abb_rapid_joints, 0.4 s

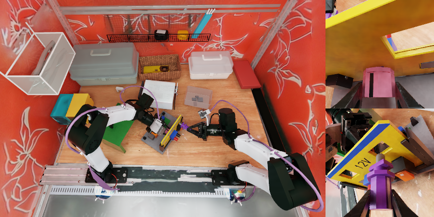R joints 16 67 19 7 -56 16, 205 -101 102, 19 91 -36, 57 -40 -72, 21. L joints -32 100 53 -24 53 94, 211 17 67, -26 -78 -56, -77 52 -37, 33. Camera -117 12 845, 51 3 -86, 2 -100 -2
T_ROB_R: MoveAbsJ [15.5,66.5,19.1,7.5,-55.8,15.6], vmax, fine, tool0;
T_ROB_R: g_MoveTo 21.4;
T_ROB_L: MoveAbsJ [-32.0,99.9,52.6,-24.4,53.4,94.3], vmax, fine, tool0;
T_ROB_L: g_MoveTo 33.4;

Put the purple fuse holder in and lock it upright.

T_ROB_R: MoveAbsJ [15.7,66.7,19.1,10.1,-55.0,15.6], vmax, fine, tool0;
T_ROB_R: g_MoveTo 0.0;
T_ROB_L: g_MoveTo 0.0;
